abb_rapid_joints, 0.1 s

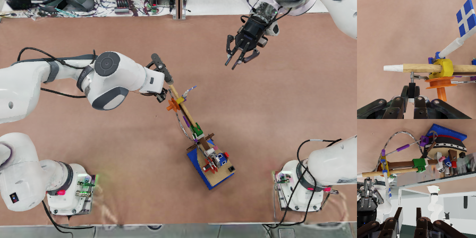R joints 0 13 19 -104 48 76 49, 371 -178 374, -73 56 -40, -60 -80 -2, 22. L joints -64 -12 9 -145 4 158 4, 318 83 266, 25 -34 -90, -87 -50 -5, 10. Camera -85 18 1042, 34 0 -94, -1 -100 -1
T_ROB_R: MoveAbsJ [-0.4,13.4,18.9,-104.1,48.4,76.0,49.4], vmax, fine, tool0;
T_ROB_R: g_MoveTo 21.8;
T_ROB_L: MoveAbsJ [-63.7,-11.9,9.1,-144.9,3.9,158.5,3.7], vmax, fine, tool0;
T_ROB_L: g_MoveTo 10.3;

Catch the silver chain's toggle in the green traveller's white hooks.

T_ROB_R: g_MoveTo 21.1;
T_ROB_L: MoveAbsJ [-63.3,-12.3,9.6,-145.2,3.9,157.4,4.2], vmax, fine, tool0;
T_ROB_L: g_MoveTo 0.0;
